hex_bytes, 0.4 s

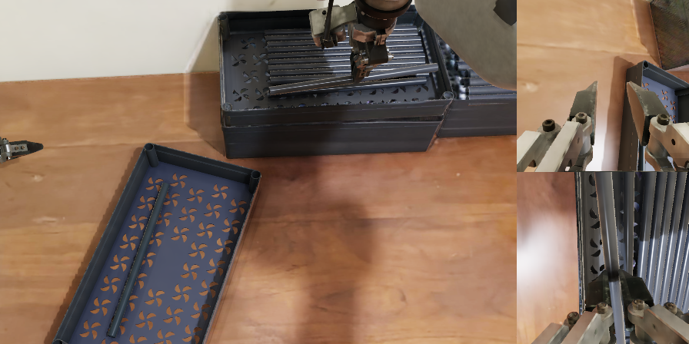R 143 703 570, -3 99 12, -18 -12 98, 11. L -332 750 474, 54 66 53, 81 -57 -12, 26. Camera 880, 0 86 50, 100 0 0

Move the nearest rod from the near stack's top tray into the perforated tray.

9D171E7CE805827691FFF7F77F8803800800800B34
